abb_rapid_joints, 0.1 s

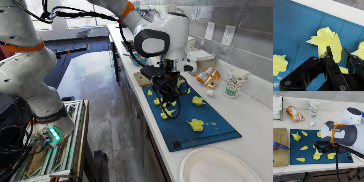R joints -13 5 1 -132 1 138 -29, 512 -104 73, 0 1 -100, -27 96 1, 24. Camera 289 -535 451, 17 82 -55, 97 -22 -4
MoveAbsJ [-12.8,5.3,1.1,-131.7,0.9,137.9,-28.6], vmax, fine, tool0;
g_MoveTo 24.0;

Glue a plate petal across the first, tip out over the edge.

MoveAbsJ [-13.0,5.8,-0.1,-132.0,0.3,138.9,-19.7], vmax, fine, tool0;
g_MoveTo 0.3;
